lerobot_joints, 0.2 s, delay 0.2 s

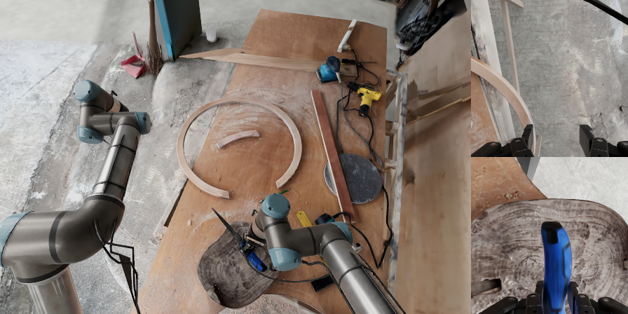R joints 104 -90 122 -116 -77 -29, 341 -18 121, -18 20 -96, -65 71 27, 32. L joints 97 -53 64 -118 -102 23, 795 479 222, 31 -17 -94, 32 95 -7, 57. Camera 82 14 1151, 53 4 -84, 7 -100 0
{"right_j1.pos": 104.3, "right_j2.pos": -89.5, "right_j3.pos": 122.1, "right_j4.pos": -115.6, "right_j5.pos": -76.6, "right_j6.pos": -28.8, "right_grip.pos": 36, "left_j1.pos": 97.0, "left_j2.pos": -53.0, "left_j3.pos": 64.3, "left_j4.pos": -118.0, "left_j5.pos": -101.8, "left_j6.pos": 23.1, "left_grip.pos": 65}

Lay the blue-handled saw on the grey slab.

{"right_j1.pos": 108.9, "right_j2.pos": -89.2, "right_j3.pos": 128.3, "right_j4.pos": -123.4, "right_j5.pos": -76.1, "right_j6.pos": -24.1, "right_grip.pos": 0, "left_j1.pos": 97.0, "left_j2.pos": -53.0, "left_j3.pos": 64.3, "left_j4.pos": -118.0, "left_j5.pos": -101.8, "left_j6.pos": 23.1, "left_grip.pos": 66}
